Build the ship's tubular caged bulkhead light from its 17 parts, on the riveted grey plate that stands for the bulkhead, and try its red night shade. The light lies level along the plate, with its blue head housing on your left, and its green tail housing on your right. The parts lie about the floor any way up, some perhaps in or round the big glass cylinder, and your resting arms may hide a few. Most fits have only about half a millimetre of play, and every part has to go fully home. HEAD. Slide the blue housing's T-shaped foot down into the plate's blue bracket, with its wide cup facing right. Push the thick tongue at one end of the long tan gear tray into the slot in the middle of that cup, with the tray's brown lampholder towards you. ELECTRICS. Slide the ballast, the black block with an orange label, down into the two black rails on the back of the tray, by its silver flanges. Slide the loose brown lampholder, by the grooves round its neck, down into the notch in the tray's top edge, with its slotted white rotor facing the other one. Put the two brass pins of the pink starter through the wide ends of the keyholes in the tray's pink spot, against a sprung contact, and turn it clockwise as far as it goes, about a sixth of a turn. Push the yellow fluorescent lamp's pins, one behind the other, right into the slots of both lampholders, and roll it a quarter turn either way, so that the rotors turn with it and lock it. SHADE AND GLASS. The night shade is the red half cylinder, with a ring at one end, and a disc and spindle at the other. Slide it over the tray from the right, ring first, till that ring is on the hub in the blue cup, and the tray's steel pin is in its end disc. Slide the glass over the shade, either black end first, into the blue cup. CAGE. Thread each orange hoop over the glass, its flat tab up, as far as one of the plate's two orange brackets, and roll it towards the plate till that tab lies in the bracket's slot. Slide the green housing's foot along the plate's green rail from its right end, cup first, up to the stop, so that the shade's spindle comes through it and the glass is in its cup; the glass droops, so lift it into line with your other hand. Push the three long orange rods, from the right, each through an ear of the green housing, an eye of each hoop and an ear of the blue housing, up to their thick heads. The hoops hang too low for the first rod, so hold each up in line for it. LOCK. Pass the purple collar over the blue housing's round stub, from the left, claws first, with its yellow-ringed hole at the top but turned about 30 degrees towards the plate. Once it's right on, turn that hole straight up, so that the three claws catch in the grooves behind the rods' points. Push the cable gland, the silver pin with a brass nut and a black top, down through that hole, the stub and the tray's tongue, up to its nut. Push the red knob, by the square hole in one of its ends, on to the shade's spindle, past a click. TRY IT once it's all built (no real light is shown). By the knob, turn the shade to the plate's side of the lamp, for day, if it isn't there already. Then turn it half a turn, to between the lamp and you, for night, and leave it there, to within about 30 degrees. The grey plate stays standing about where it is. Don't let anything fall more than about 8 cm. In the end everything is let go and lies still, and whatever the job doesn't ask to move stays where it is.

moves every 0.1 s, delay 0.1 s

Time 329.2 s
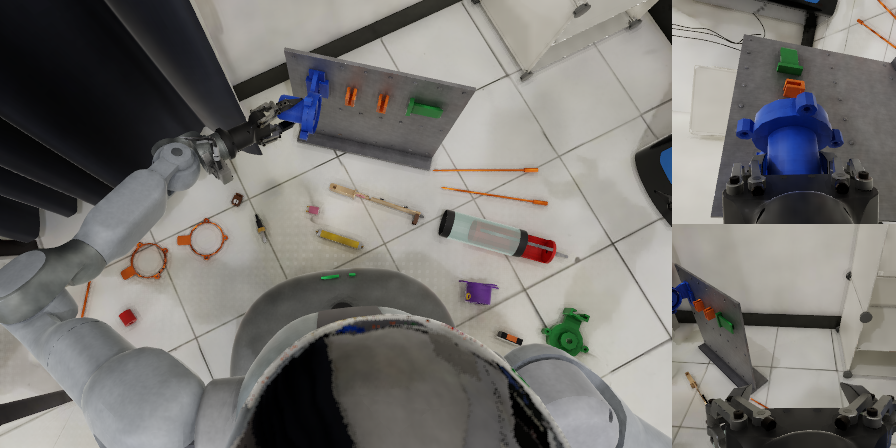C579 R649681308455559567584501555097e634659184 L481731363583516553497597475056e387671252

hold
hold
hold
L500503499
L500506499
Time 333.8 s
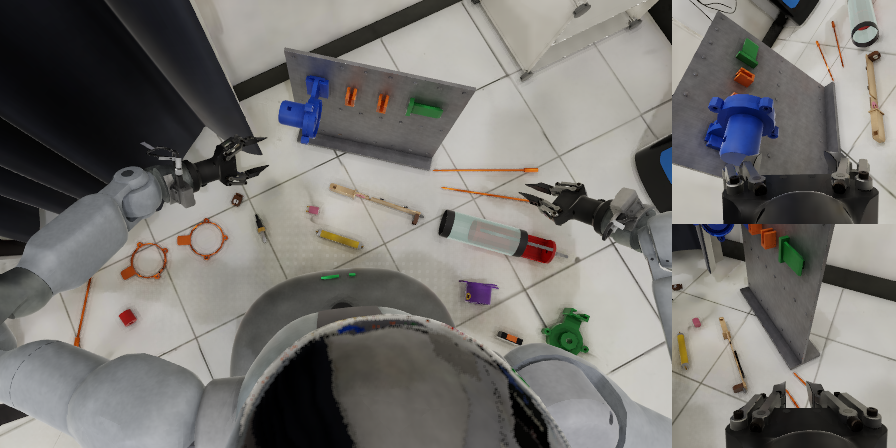C579 R603734316449573546564496577022e640656195 L460743339578545544499571430071e375655239

R453555503495490496500 L497502483475495501500
R453556501495489496500 L499499489481496501500
R454557500494489495500 L499498496487497501500e501503500
R454557499494491495500 L501496500494498500500e501504499
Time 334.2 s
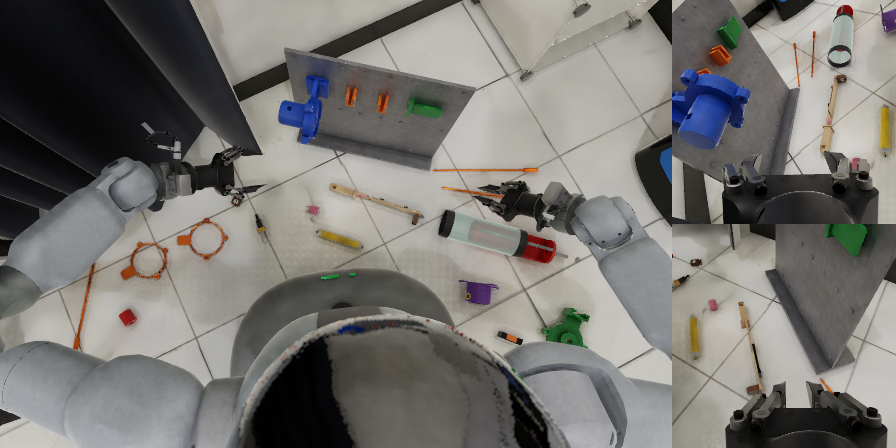C579 R582758320449579534550496586022e642663214 L459747329574560529503540408071e374652239

R450556500495492497500 L503494507
R448556501495491499500 L502494507
R449555504495491498500 L502494507
R454550504496493498500 L502494507
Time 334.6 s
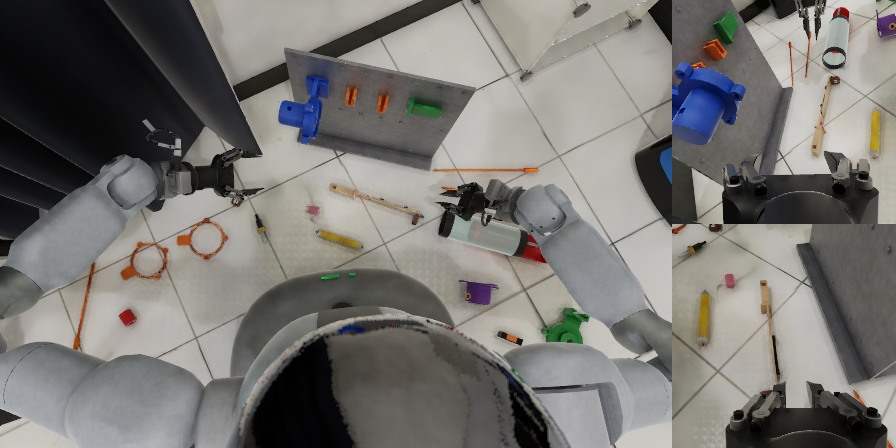C579 R564780321451584523539498592022e632681226 L459747329574561528504538408071e374652238

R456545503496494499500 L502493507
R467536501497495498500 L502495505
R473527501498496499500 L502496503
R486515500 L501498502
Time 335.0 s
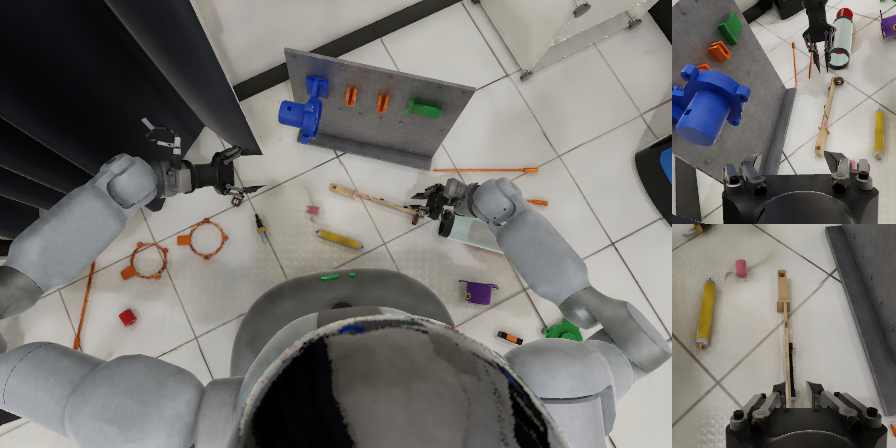C579 R552793322451586517532500595022e623692234 L459746331574560529505539408071e374652239

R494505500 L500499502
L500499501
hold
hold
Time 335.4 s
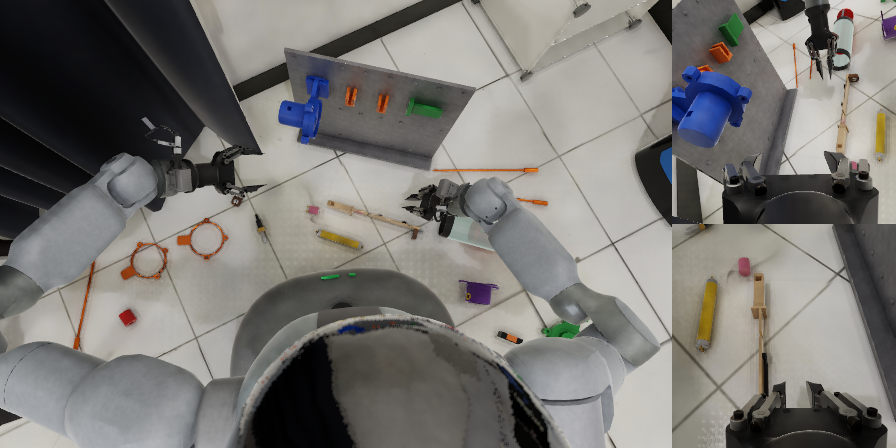C579 R550795322451586515531501595022e620695235 L459746331575560530505540408071e374652239

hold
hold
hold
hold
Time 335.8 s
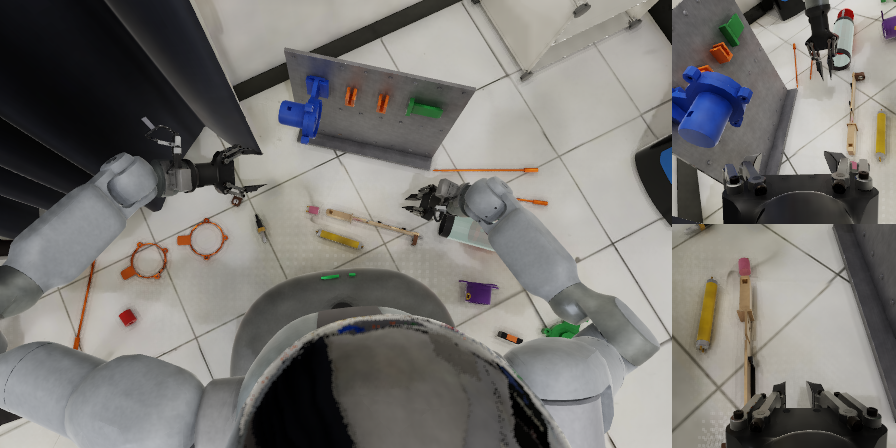C579 R549795322451586515531501595022e620695235 L459746331575560530505540408071e374652239

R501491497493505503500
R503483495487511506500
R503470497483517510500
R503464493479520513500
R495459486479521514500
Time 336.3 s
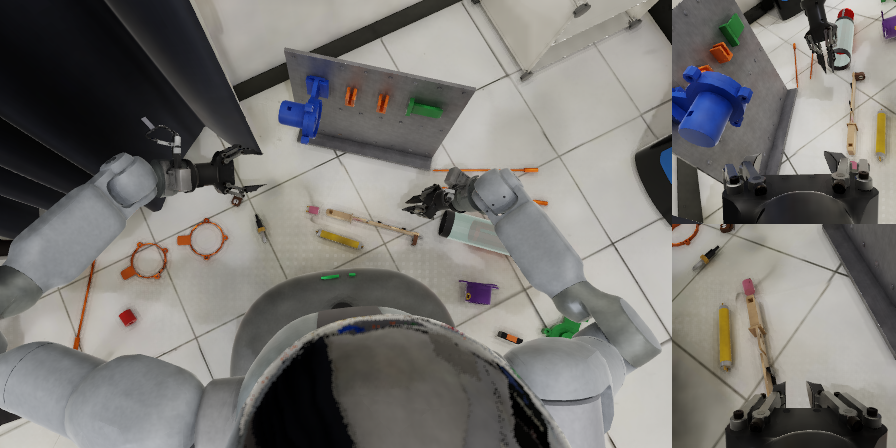C579 R549785318442581504548531582022e623692236 L459745331575560530505540408071e374652239

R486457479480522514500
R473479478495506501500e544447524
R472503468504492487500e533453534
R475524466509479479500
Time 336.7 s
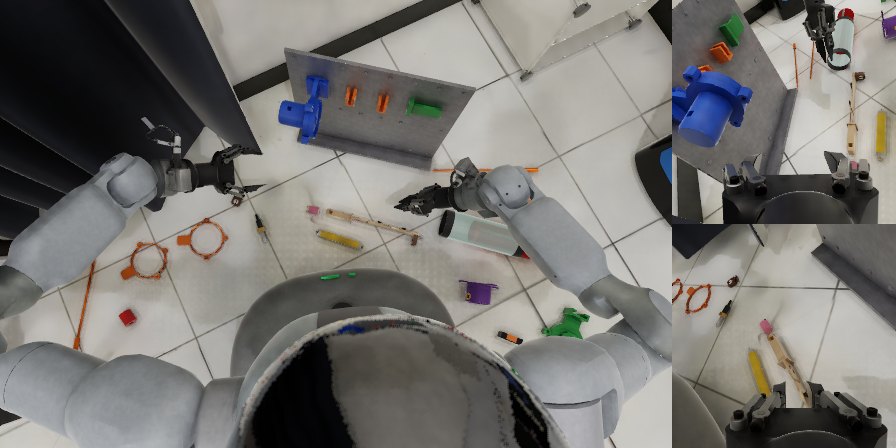C579 R541775315438578505558541570022e629684241 L459745331575560530505540408071e374652239

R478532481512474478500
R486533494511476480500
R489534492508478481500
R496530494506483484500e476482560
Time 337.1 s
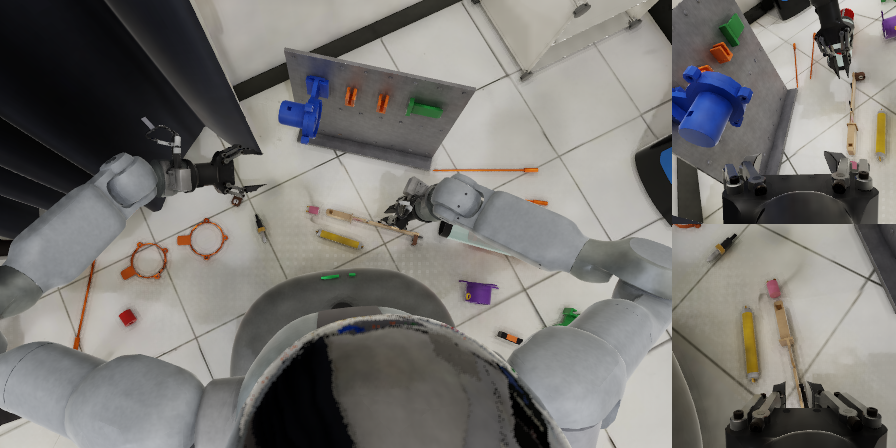C579 R533786311462592506540511591022e627675262 L459745331575560530505540408071e374652239

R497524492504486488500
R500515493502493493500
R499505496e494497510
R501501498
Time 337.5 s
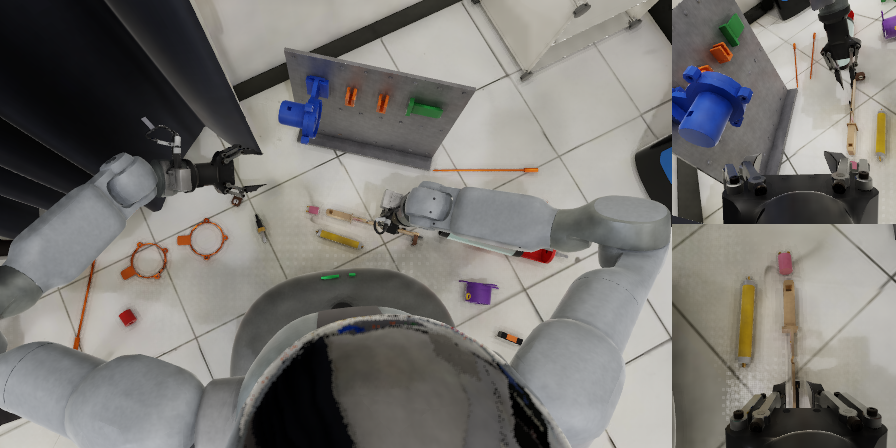C579 R532794310474596507526500596022e619671278 L459745331575560530505540408071e374652239

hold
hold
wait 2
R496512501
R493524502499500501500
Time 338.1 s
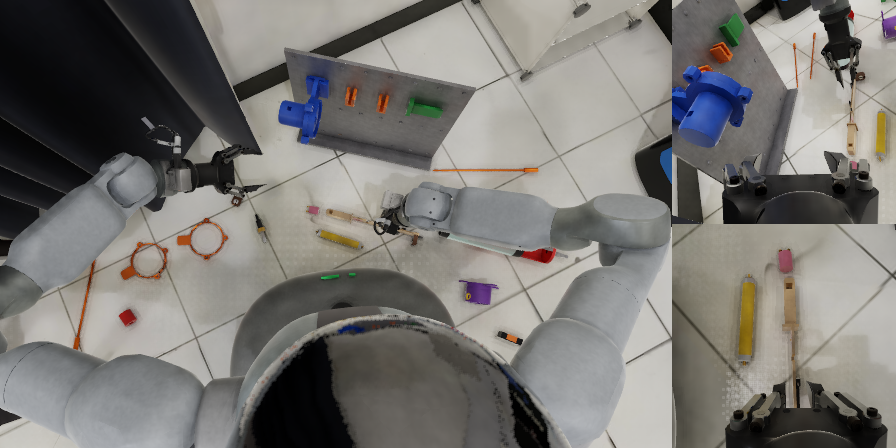C579 R531795310474596507526500596022e618671279 L459745331575560530505540408071e374652239

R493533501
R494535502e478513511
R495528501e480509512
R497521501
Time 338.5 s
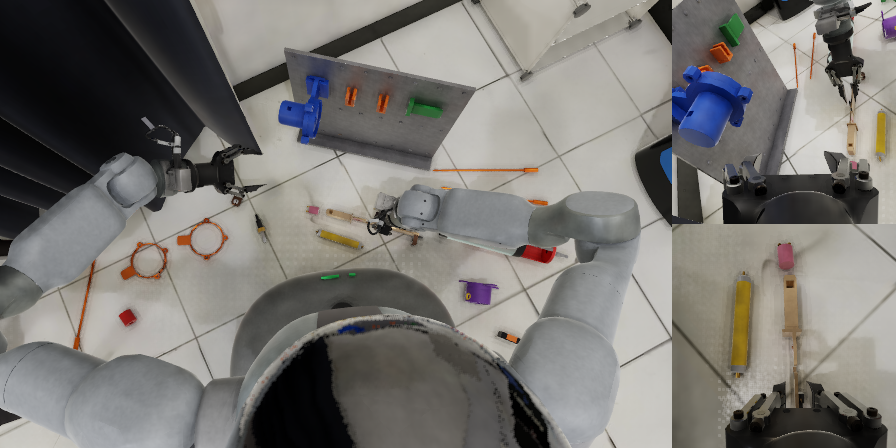C579 R528806311473596506527502596022e612676281 L459745331575560530505540408071e374652239

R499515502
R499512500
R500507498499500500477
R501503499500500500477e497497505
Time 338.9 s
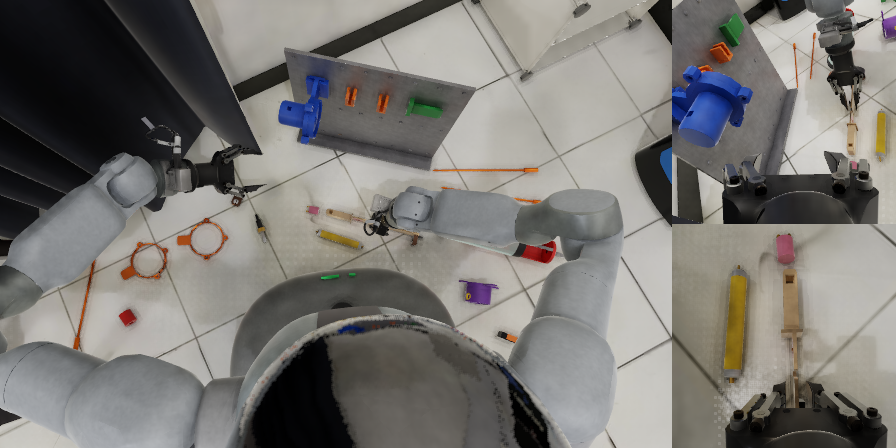C579 R527811312473596506526501596018e607678283 L459745331575560530505540408071e374652239

R502502499500500500487e498497505
R502502499
R502501499
R502501499
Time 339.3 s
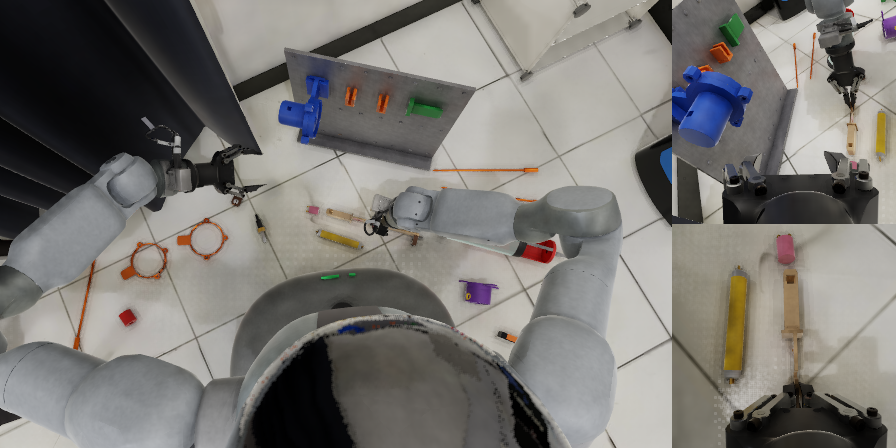C579 R527812312473596506527502596004e607677284 L459745331575560530505540408071e374652239

R502501499
R501501499
R501501499
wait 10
R501486499
R501471499
R503451510
R505439519
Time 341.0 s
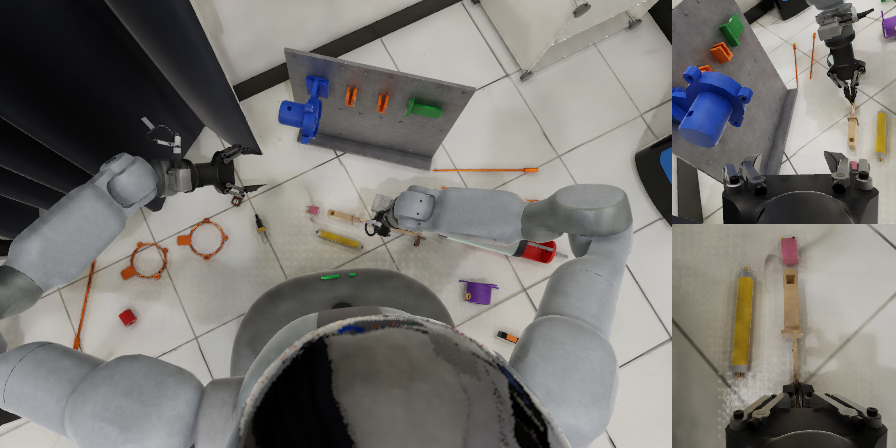C579 R528805310474596505526502597004e610673284 L459745331575560530505540408071e374652239

R508434529501500501496e522455508
R510435531e518453509
R513437533501499500496
R514439532500499501496
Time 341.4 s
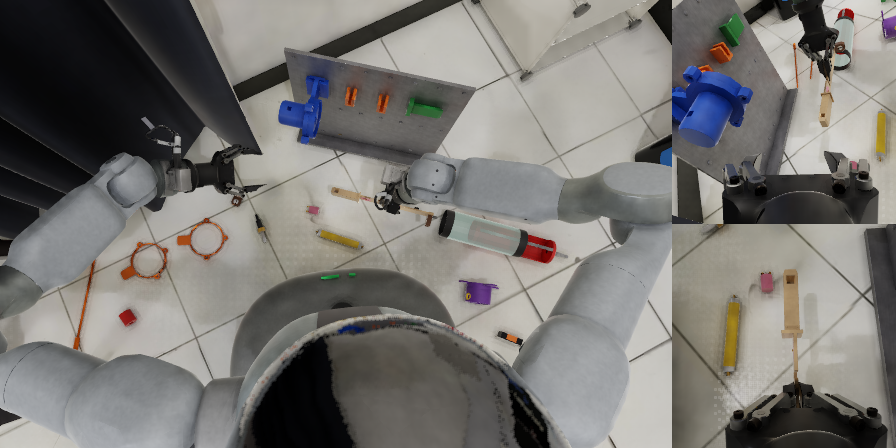C579 R531780322474596505525502597004e618656288 L459745331575560530505540408071e374652239

R512440535
R512441538500499500496e501448510
R507442539e495450511
R504443542
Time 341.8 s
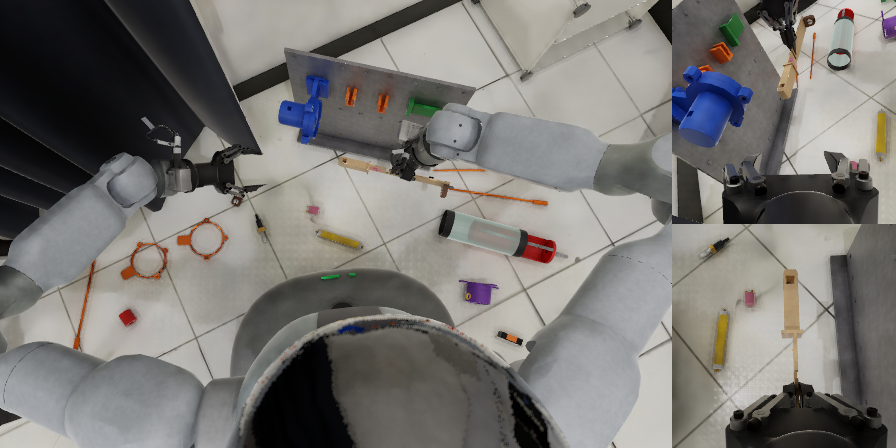C579 R536755336473596503524503597004e619637291 L459745331575560530505540408071e374652239

R491452537501499500496
R480461536
R471479522
R470492513
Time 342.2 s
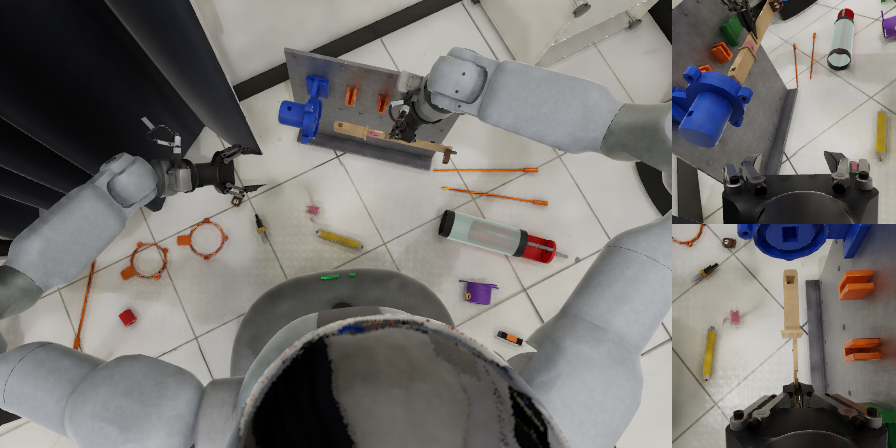C579 R531738350473596504523503597004e613624296 L459745331575560530505540408071e374652239

R482499503
R493498503
R499497502
R498497501
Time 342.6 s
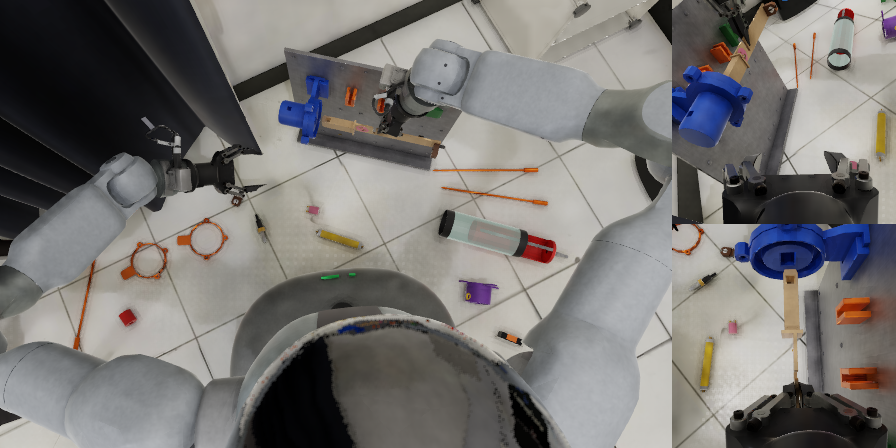C579 R526738351473596504523503597004e608622300 L459745331575560530505540408071e374652239

R497497501
R497497501
R497498500
R498498500
R498498500
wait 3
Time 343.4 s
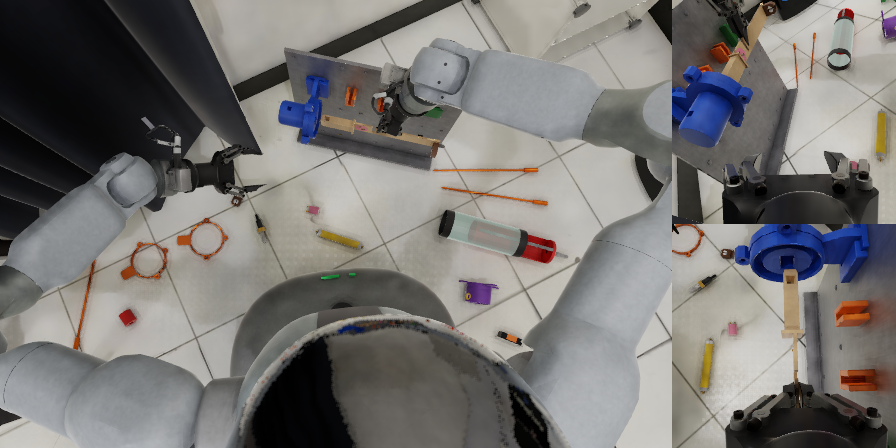C579 R525737351473596504523503597004e607621300 L459745331575560530505540408071e374652239

hold
R498500500500499501496
R495499500
R495499501e491488504
R494499501501500501496e489484505
R498501501
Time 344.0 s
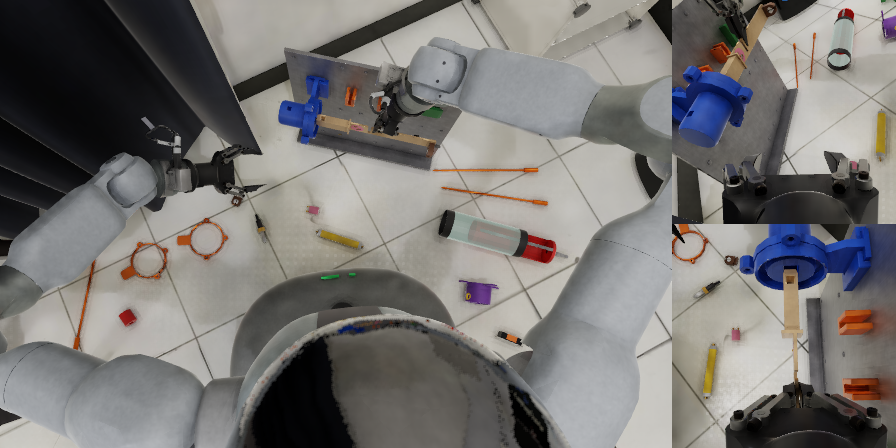C579 R522735352471595504522502598004e605619301 L459745331575560530505540408071e374652239

R499504499
R498502500e487487505
R498502501e485483505
R499501502
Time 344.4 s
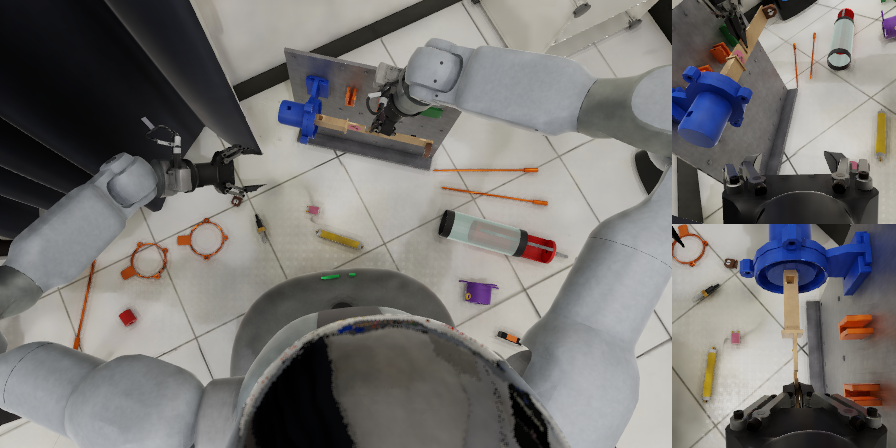C579 R521736351471596504522503597004e602614302 L459745331575560530505540408071e374652239

R499501501
R498500501e486487504
R496500501e482483505
R495500503
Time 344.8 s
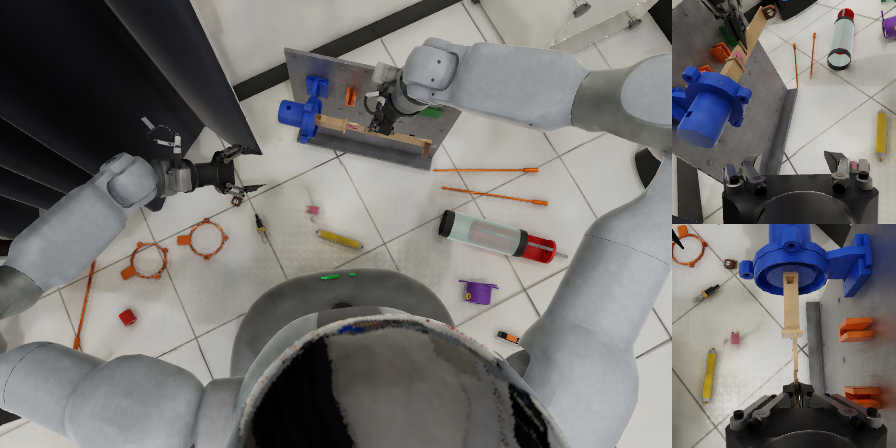C579 R520736352471596504522503597004e598611303 L459745331575560530505540408071e374652239

R492500503
R491499502e483490505
R490499502e480488505
R493500503
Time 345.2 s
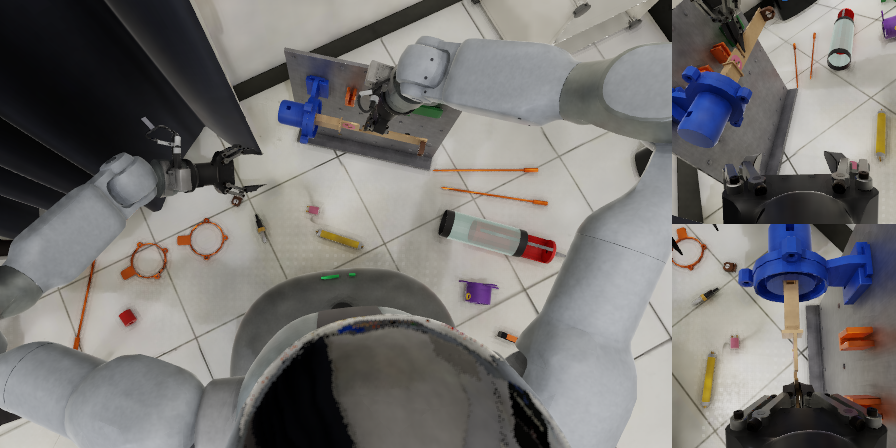C579 R517736352471596504523503597004e592607305 L459745331575560530505540408071e374652239

R494501502
R497501500e490494502
Re492494501
hold
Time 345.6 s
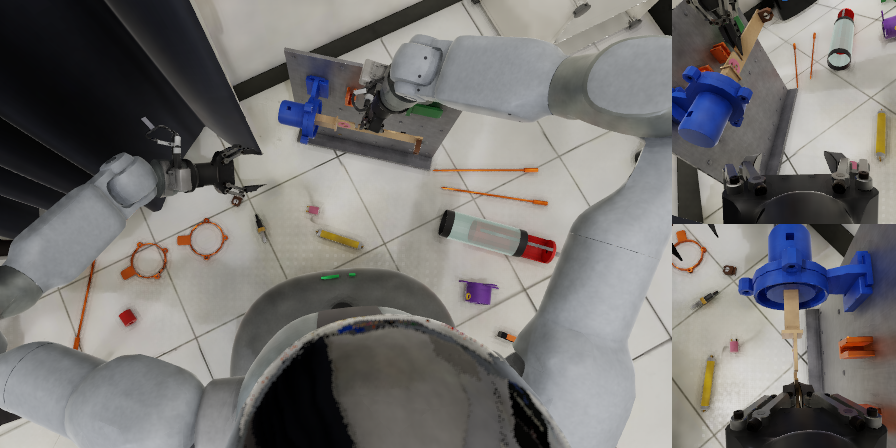C579 R516736353471596504522502598004e588605305 L459745331575560530505540408071e374652239

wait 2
R497500501
R493500501
R491500502
R490500502
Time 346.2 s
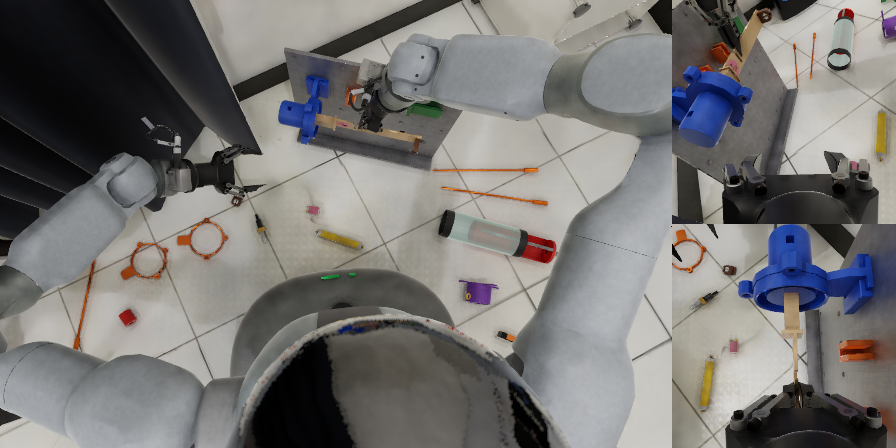C579 R514736353471596504522502598004e586604306 L459745331575560530505540408071e374652239

R489500502e485495503
R489500502e484494503
R494500502
R498500500
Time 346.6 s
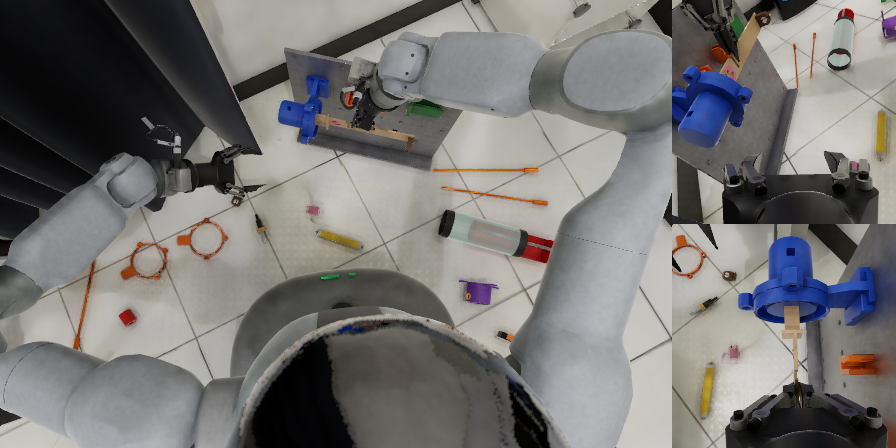C579 R510736354471596504522502598004e582604307 L459745331575560530505540408071e374652239

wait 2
R496500500500500501496
R493500501
R491500502
R489500502
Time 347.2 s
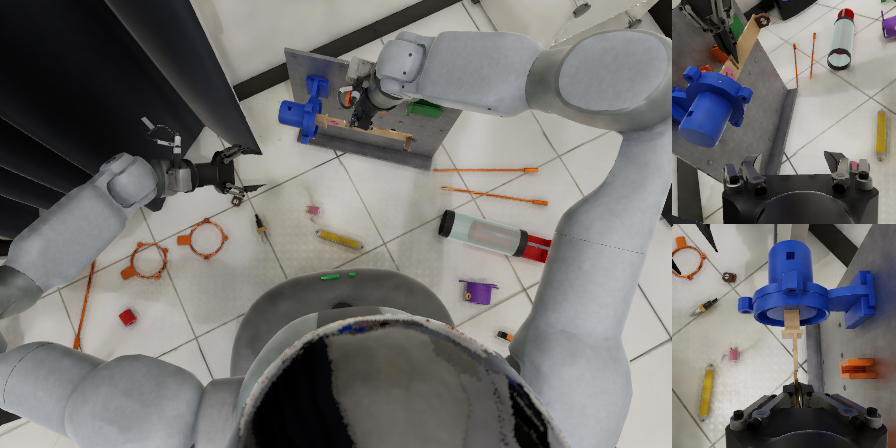C579 R509736354471596505522502598004e581604307 L459745331575560530505540408071e374652239

R489500502
R489500502
R489500502
R489500502
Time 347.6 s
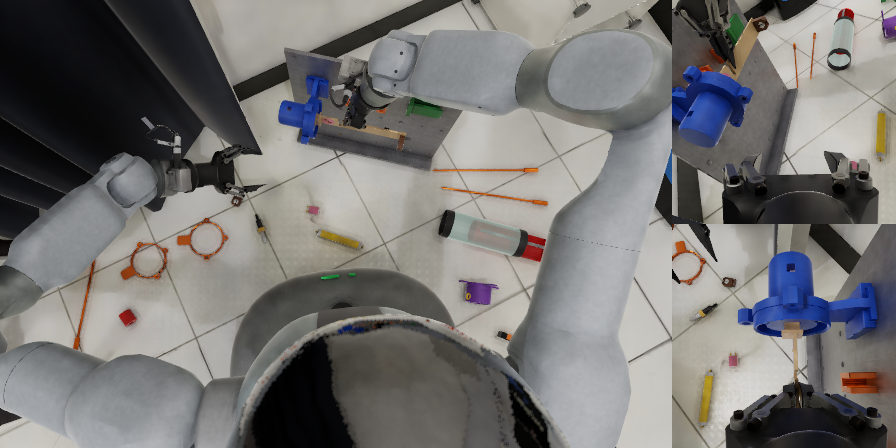C579 R505736355471596505522502598004e578605308 L459745331575560530505540408071e374652239

R493500501
R496500500
R498500500
R498500500
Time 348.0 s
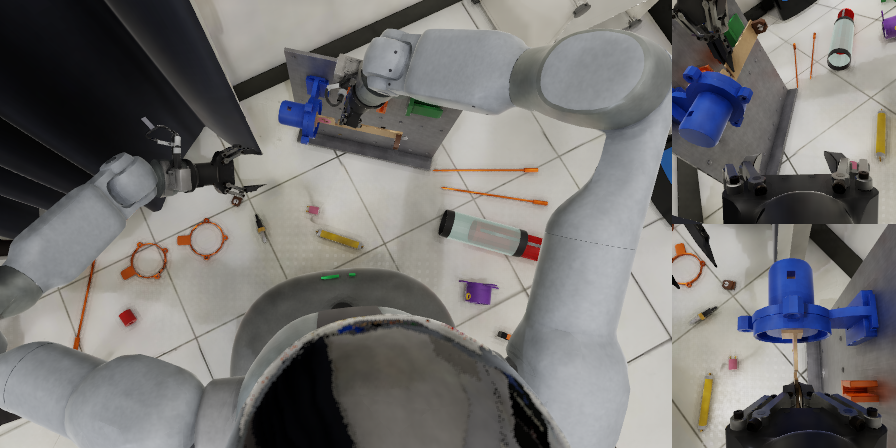C579 R504736356471596505522502598004e577605308 L459745331575560530505540408071e374652239

R498499500
R498499500
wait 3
R498500500500499501516
R499500500500499501516
R502501500500500500513
R505502500
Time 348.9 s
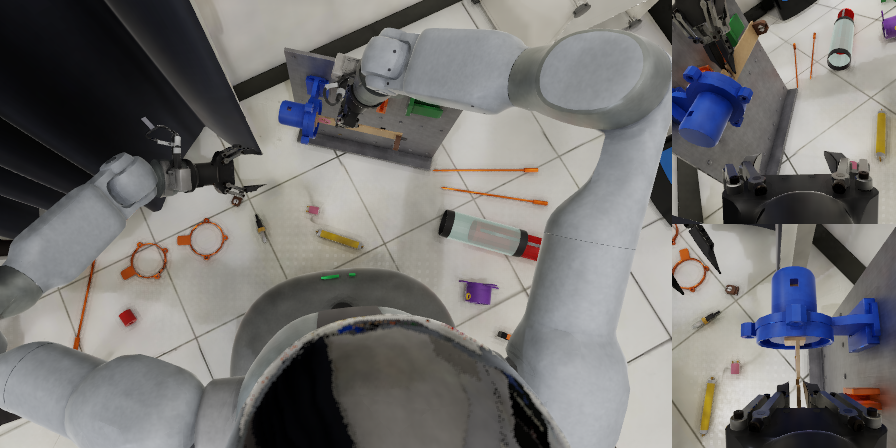C579 R502735355469595504521503598018e577605308 L459745331575560530505540408071e374652239

R505502500
R504501500
R504501500
R506487499
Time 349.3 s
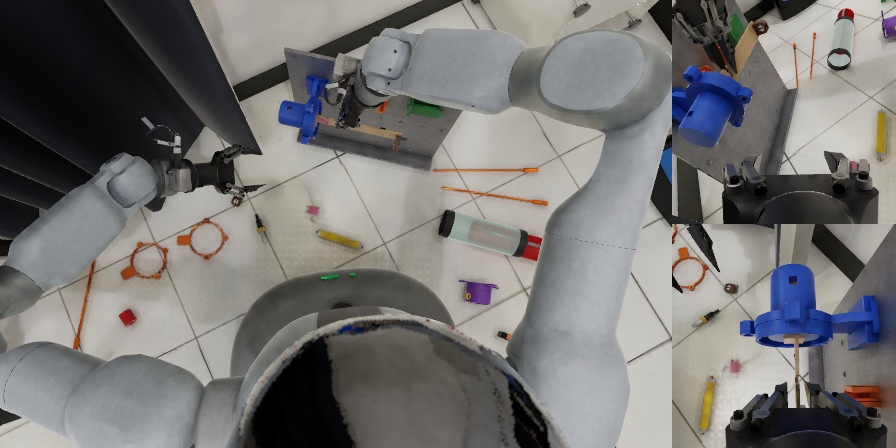C579 R503736355470595504521503598019e577604308 L459745331575560530505540408071e374652239

R509473498
R512462495501500499500
R514461488
R511485470501499497540
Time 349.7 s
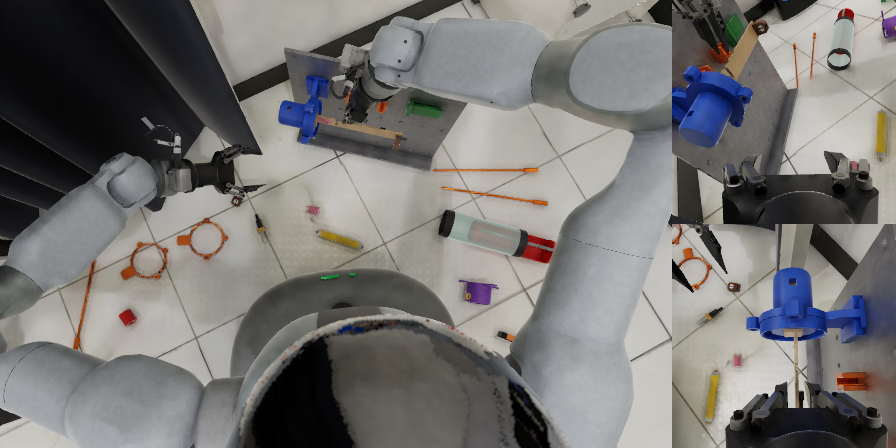C579 R507725354471596504521502598019e581598305 L459745331575560530505540408071e374652239

R510509456502499495540
R508526445500497496540
R508527451501498497529e497497499
R513534451502498497517e496502502
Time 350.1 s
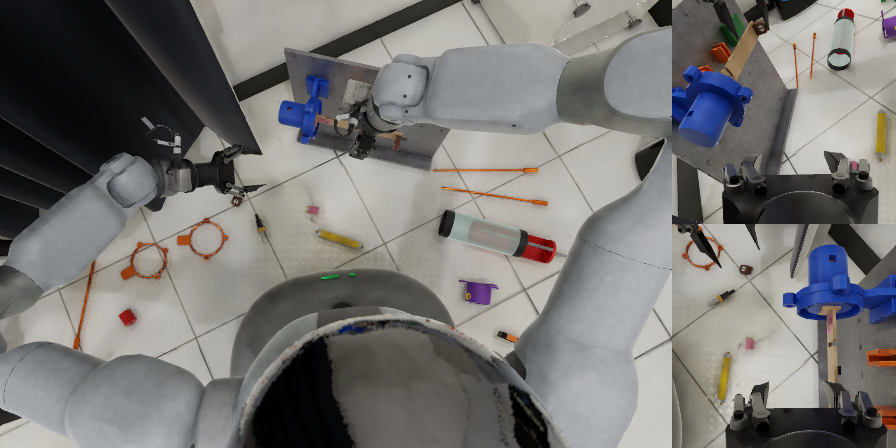C579 R512730336476597508520497598070e585594302 L459745331575560530505540408071e374652239

R517539447502496496508
R521542444502496497500
R524541446502496497500
R530539447502496497500
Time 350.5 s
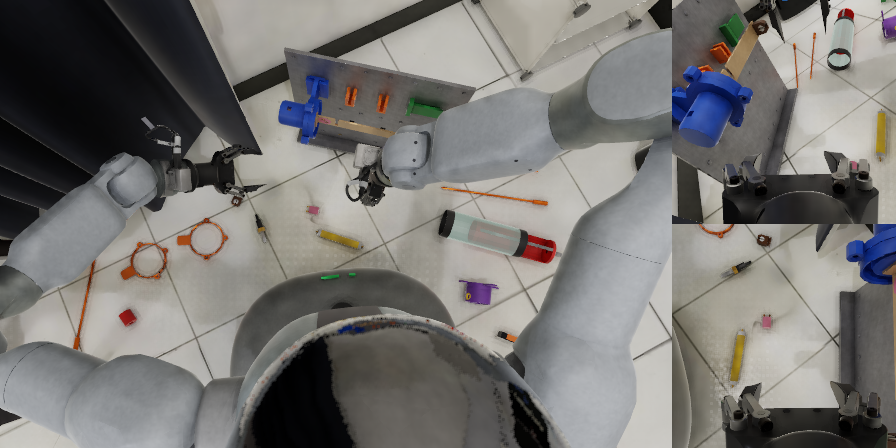C579 R519744320479597513515490598077e586599304 L459745331575560530505540408071e374652239

R532538450502495498500
R537537450502494497500
R541535452502493496500
R544532452501491496500
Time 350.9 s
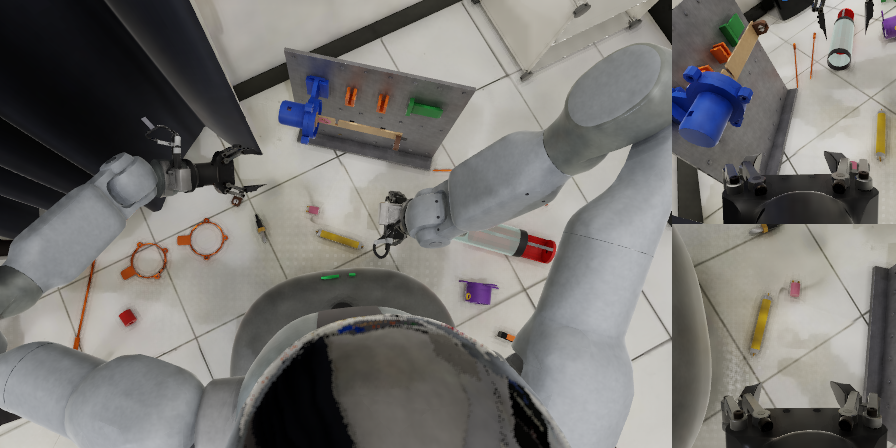C579 R533759301481597517506484599077e588610307 L459745331575560530505540408071e374652239

R546531454501491496500e518534499
R549529455501490495500e520534496
R550527455500489494500
R552525457500488494500
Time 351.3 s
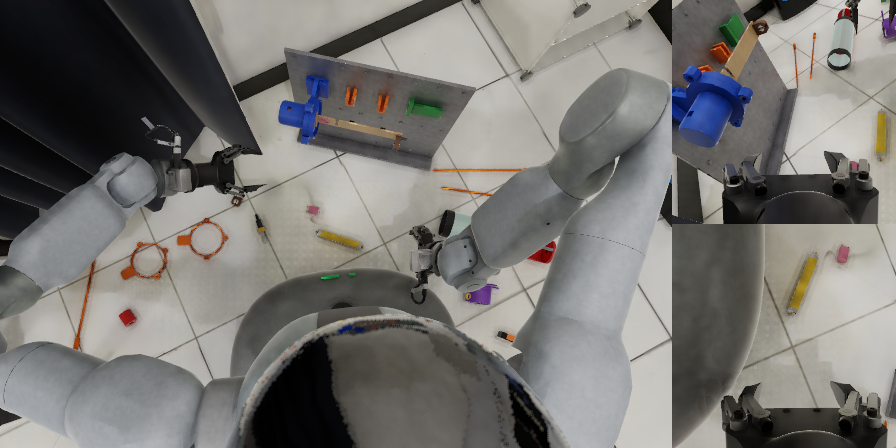C579 R551771284484597517489481597077e594624307 L459745331575560530505540408071e374652239

R553524458500486494500e514529494
R556522459500485493500e517528491
R556520460500485493500
R556518460499482493500
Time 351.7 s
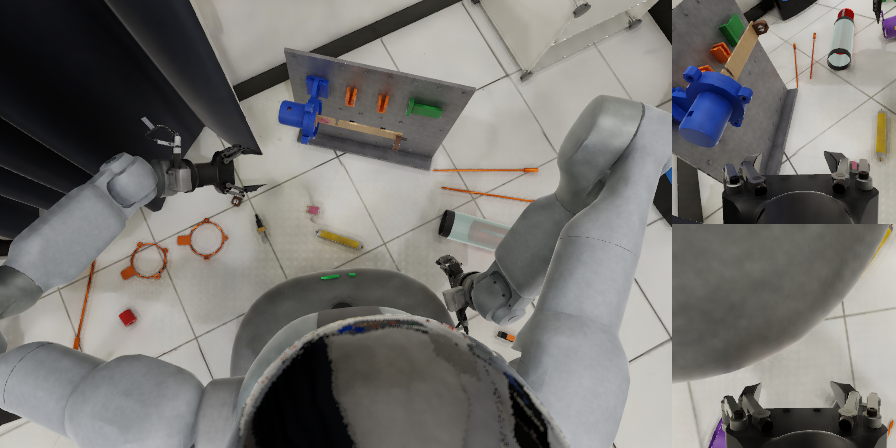C579 R574781266488598515463481591077e598637305 L459745331575560530505540408071e374652239

R557517460498480493500e511525491
R557515461498478493500e514523489
R559514461498479493500
R558512460496477493500
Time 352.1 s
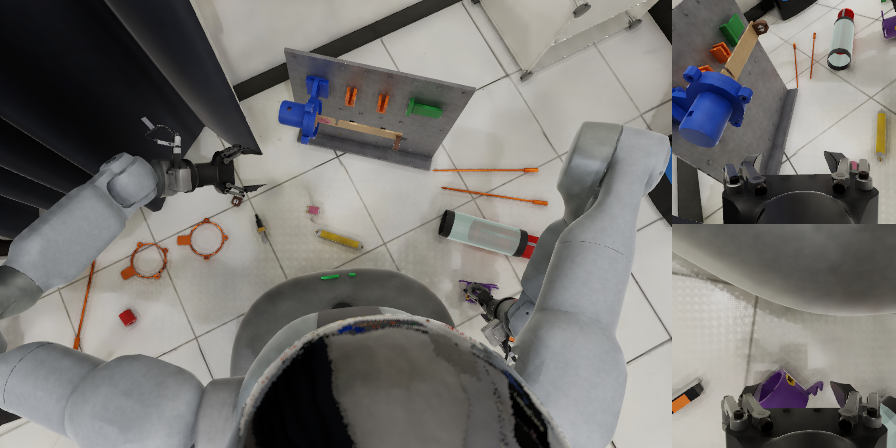C579 R593787252492599510438487578077e602645302 L459745331575560530505540408071e374652239

R557510461495475493500e539504474
R553507467496478494500
R549505470496481494500
R538503477496484495500
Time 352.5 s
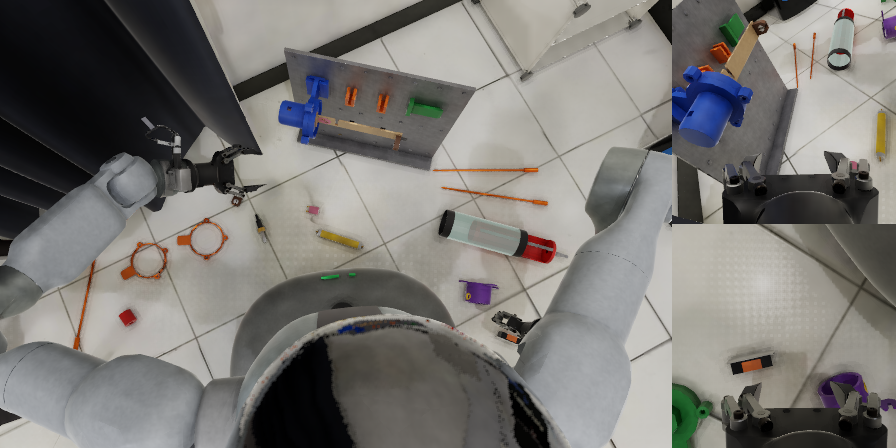C579 R614790237497600501414497550077e613649294 L459745331575560530505540408071e374652239

R531502482497487497500e528489477
R517501492499494498500e518492485
R508500501
R499501505
